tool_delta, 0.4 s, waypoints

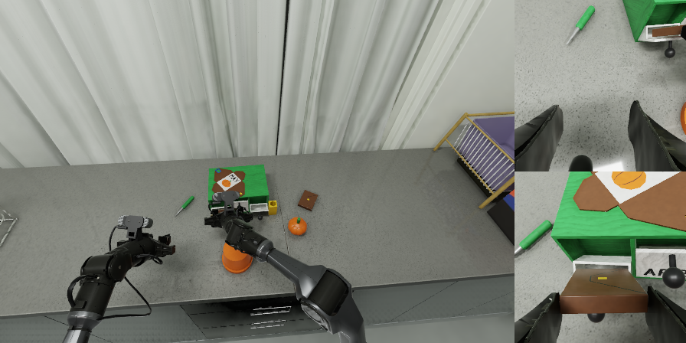R -112 749 479, -31 62 71, 95 20 24, 58. L -283 685 349, 14 71 69, 99 -6 -13, 45. Camera 854, 0 75 66, 100 0 0

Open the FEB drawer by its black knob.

R495496520482501496490 L500500500500500500501
